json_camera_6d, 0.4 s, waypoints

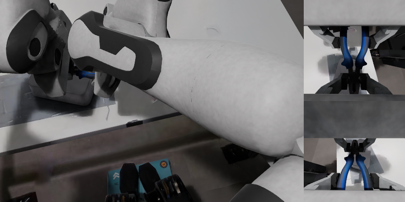R -131 -78 813, -48 43 76, -3 -88 48, 58. L -198 -77 811, 17 47 87, 3 88 -48, 21. Camera 837, 0 -47 -88
{"right": {"position": [-0.131, -0.078, 0.813], "rotation": [-0.876, -0.207, -0.436, -0.029, -0.879, 0.476], "gripper": 0.058}, "left": {"position": [-0.198, -0.077, 0.811], "rotation": [0.985, -0.110, -0.134, 0.033, 0.878, -0.477], "gripper": 0.021}}

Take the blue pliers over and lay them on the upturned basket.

{"right": {"position": [-0.131, -0.076, 0.813], "rotation": [-0.876, -0.205, -0.436, -0.031, -0.879, 0.476], "gripper": 0.078}, "left": {"position": [-0.197, -0.078, 0.811], "rotation": [0.983, -0.114, -0.142, 0.033, 0.879, -0.475], "gripper": 0.000}}
